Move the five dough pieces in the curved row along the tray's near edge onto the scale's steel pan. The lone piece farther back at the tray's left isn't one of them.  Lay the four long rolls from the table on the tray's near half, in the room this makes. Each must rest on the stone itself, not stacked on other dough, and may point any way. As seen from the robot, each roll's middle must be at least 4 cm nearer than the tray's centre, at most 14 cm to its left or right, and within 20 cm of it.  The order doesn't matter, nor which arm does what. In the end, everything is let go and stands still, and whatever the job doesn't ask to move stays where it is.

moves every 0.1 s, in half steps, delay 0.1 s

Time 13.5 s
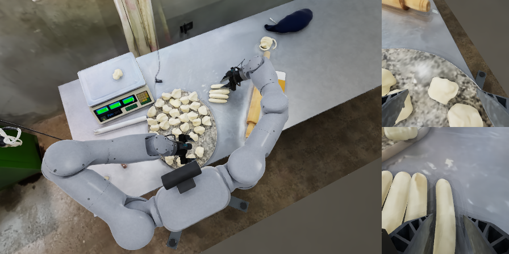C574 R542757390436577503505500600035e581676318 L503739287567574507511500401081e405639265

R498512499 L541562496498478499500
R496514498 L535574493498478499500
R498512499 L519566491498488499500e542536544
R498510499 L507548490e544508534
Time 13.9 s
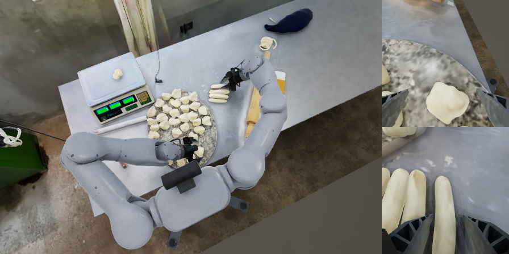C574 R542759390436577503505500600035e580677318 L510751288565574518526501403081e410649273

R498506499 L496528498
L497510501
hold
hold
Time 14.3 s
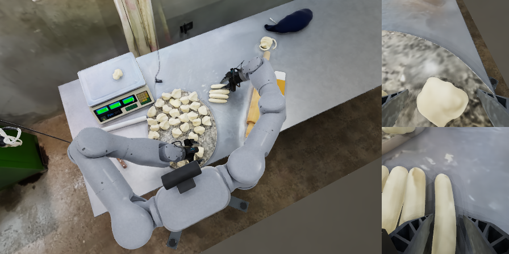C574 R542760390436577503505500600035e580677319 L511755288565574518526500403081e415650277

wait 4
R500500500500502500476 L500500500500500500460
R500500500500502500475 L500498500500500500460
R502498501500500500486 L500498500500500500474e517484507
R502498501500500500490 L500500500500500500484e517484507
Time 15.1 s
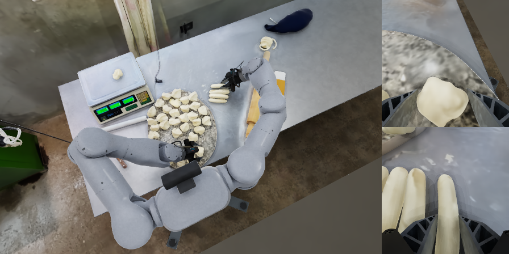C574 R542760390436577503505500600021e580678318 L511755288565574518526500403058e415650277

R499500502500500500490 L498502499499500502485
R497500501500500500490 L500500500500500500485
hold
R500486500 L497474501
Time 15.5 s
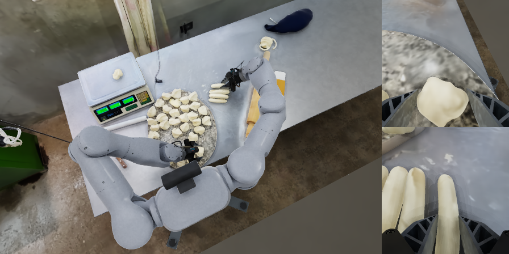C574 R542760390436577503505500600021e580677318 L511755288565574518526500403057e416648277

R500470500 L494452504
R502452501 L480422517500494500490
R502440501 L464404528500488500490e463420434
R498428488500492500490 L433416554503478499490
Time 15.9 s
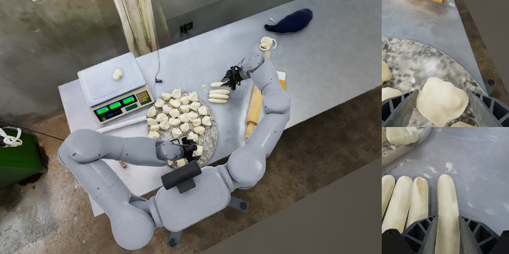C574 R542753390436577503505500600021e583674317 L507745289564575518529499404057e412640271

R496420474501484503490 L408436573504472500490
R487438449501478503490 L390460583502466501490
R481460427502476501490 L387474586502464501490
R475480411500472500490 L385482586502462501490e452508434
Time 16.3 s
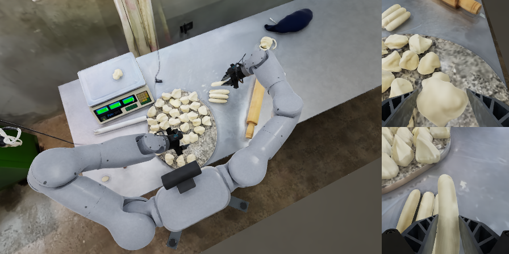C574 R540741382436577495492500600021e589668313 L489733303559575531547500412057e402631255

R476490409500470500490 L385482586503460499490e456516440
R477496407499468502490 L388480584501460498490
R477496407499466502490 L386480584500460500490
R477498405500464500490 L385478586503458499490
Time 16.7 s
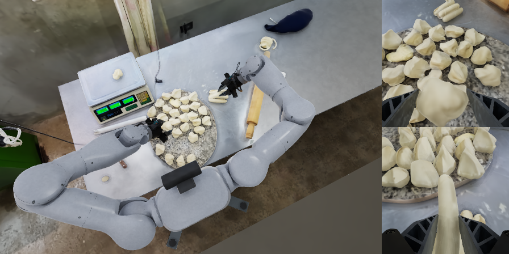C574 R534739363439577481470500595021e596666306 L466730319548575546569500428057e395632244

R475496406500464500490 L386480584503458499490e483516478
R475496406500464500490 L384482583502458501490e486518487
R477498407500464500490 L386480584502458501490
R477498407499464502490 L388480584502458501490
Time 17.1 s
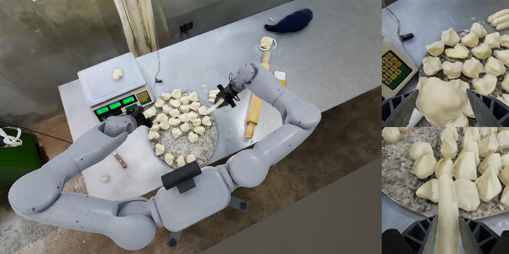C574 R529739344446577466446500584021e599665302 L442727336532575558588500452057e392634241

R475498406499464502490 L388480584502460501490
R475498406500466500490 L388482583502460501490
R476498405500466500490 L388482583502460501490e504518530
R477498405498466499490 L391482582500462500490e508522538
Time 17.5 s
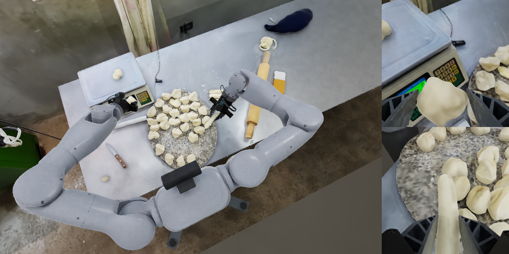C574 R524738325456577453427499568021e601665301 L418724352513575565598500480057e393636245

R477498405498468499490 L390482583503464499490
R476508409500470500490 L389482585502466501490
R476518409500472500490 L388488583501466503490
R482542429498478499490 L392496584502468501490
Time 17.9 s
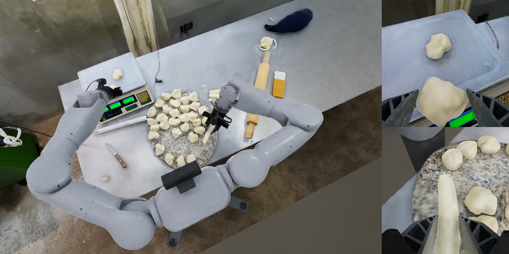C574 R519739307467577445414499550021e600666301 L395721368496575566600500507057e396641254

R490560452496484498490 L393508582502470501490
R498562475496492498490 L414530570502476501490
R501556487 L435550555502484501490
R502542494e483500519 L470556530500492500490
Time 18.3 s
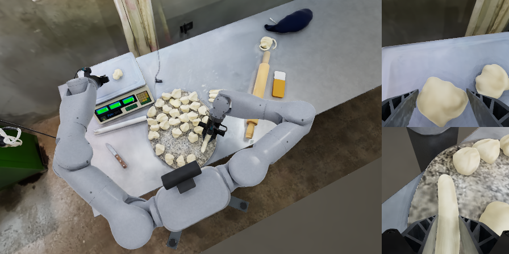C574 R517750299472577442410499543021e597667305 L374724382483574565597499526057e403652268

R502532494e487498516 L493550512
R501514503 L504524506
R502504501 L502504505
R503502499 L502496505
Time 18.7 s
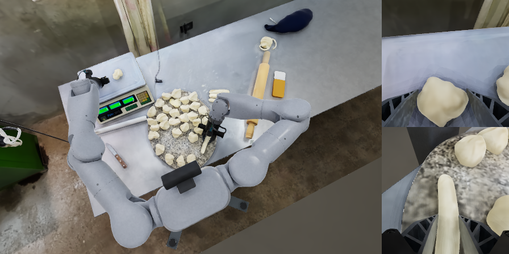C574 R517755299473577442410500543021e595667307 L371732384481575564596500529057e407660273

L504496506
L504496506
L505498504
L503498503
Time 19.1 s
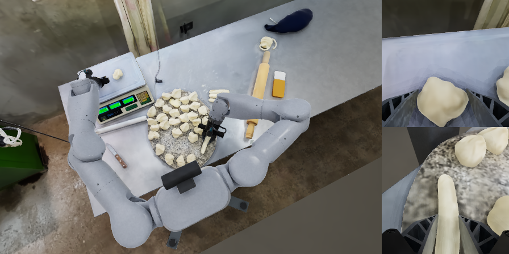C574 R517755298473577442409500542021e595667307 L372732385481575564596500528057e408660273

hold
hold
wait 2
R500500500500498500515 L500498500500500500526
R500500500500498500515 L500498500500500500526
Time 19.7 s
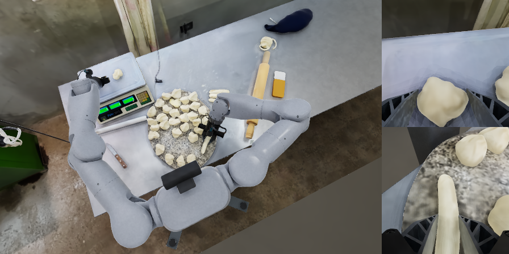C574 R517755298473577442409500542022e595667307 L372732385481575564596500528060e408660273

R498488499500500500510 L504476495500500500518
R500476500 L509458493
R499460506 L526436474500508500500
R500452511 L547430457500514500500
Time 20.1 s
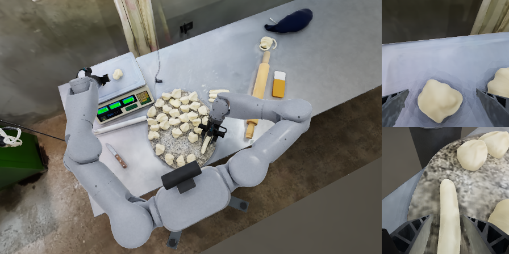C574 R517752298474576441409501542034e596667307 L374727384482575564596500527081e405655270

R504448526502506501500 L570452434502528501500e461410424
R511446540502512501500 L591480419502540501500e463428419
R521458561504520502500 L595506406497544501500
R529470575504526502500 L598510409499546497500
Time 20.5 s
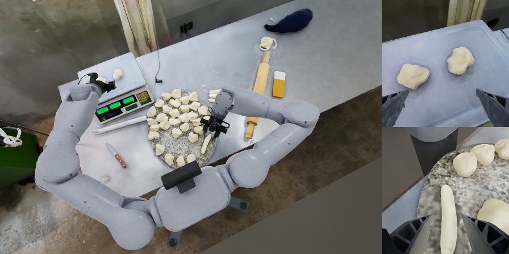C574 R519742303471576442411501546034e599665303 L390719371496574567600501504081e398640256

R533484581502530501500 L598514409499550497500
R532492583502532501500 L596514408498552499500
R533496581502534501500 L595512410498554499500
R533496581502534501500 L597512411501554498500e479504452
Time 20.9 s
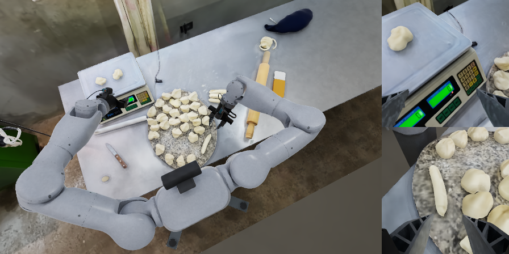C574 R526739318459576450423501564034e602665298 L411722352522575563594501466081e393636244

R534496582500534500500 L594512412501554498500e482508460
R534496582502536501500 L598512414499556497500
R534498582502536501500 L595510417500556500500
R535496580500536500500 L594512414500554500500
